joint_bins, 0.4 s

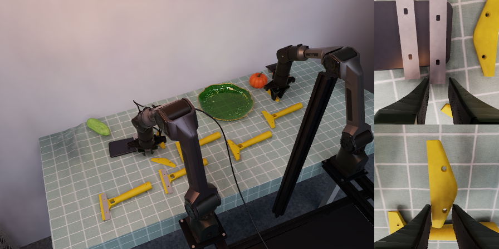R joints 3 118 -82 -1 57 5, 398 -268 56, 1 -1 -100, -1 -100 1, 24. L joints 12 113 -61 -17 32 35, 370 344 16, 20 -6 -98, -20 -98 1, 22. Camera -459 557 1016, 64 -29 -71, -42 -91 0

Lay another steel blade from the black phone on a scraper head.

128 128 128 128 128 128 52 127 128 128 128 127 128 26
